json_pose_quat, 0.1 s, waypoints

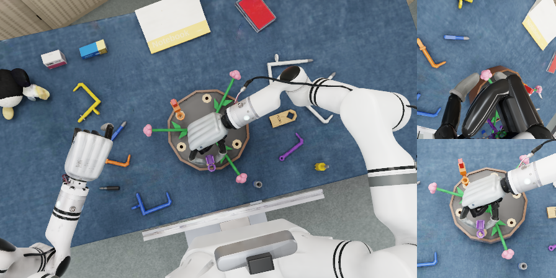R 248 30 159, -85 2 -53, 5 100 -3, 19, tips -20 102 114, -37 120 137, -30 83 79, -44 83 63, -60 81 54. L 375 280 232, 38 -30 -88, 62 -62 48, 23, tips 17 98 119, 42 120 139, 32 81 77, 43 81 61, 56 86 48. Camera 225 42 1008, 10 -2 -99, -24 -97 0
{"right": {"position": [0.248, 0.030, 0.159], "rotation": [0.484, -0.029, -0.875, 0.004], "gripper": 0.019, "thumb": [-0.020, 0.102, 0.114], "index": [-0.037, 0.120, 0.137], "middle": [-0.030, 0.083, 0.079], "ring": [-0.044, 0.083, 0.063], "little": [-0.060, 0.081, 0.054]}, "left": {"position": [0.375, 0.280, 0.232], "rotation": [0.217, 0.892, 0.376, 0.121], "gripper": 0.023, "thumb": [0.017, 0.098, 0.119], "index": [0.042, 0.120, 0.139], "middle": [0.032, 0.081, 0.077], "ring": [0.043, 0.081, 0.061], "little": [0.056, 0.086, 0.048]}}

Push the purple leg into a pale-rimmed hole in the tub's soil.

{"right": {"position": [0.247, 0.030, 0.148], "rotation": [0.484, -0.027, -0.875, 0.006], "gripper": 0.000, "thumb": [-0.020, 0.102, 0.115]}, "left": {"position": [0.375, 0.281, 0.232], "rotation": [0.216, 0.893, 0.373, 0.127], "gripper": 0.028, "thumb": [0.016, 0.099, 0.118], "index": [0.042, 0.118, 0.139]}}
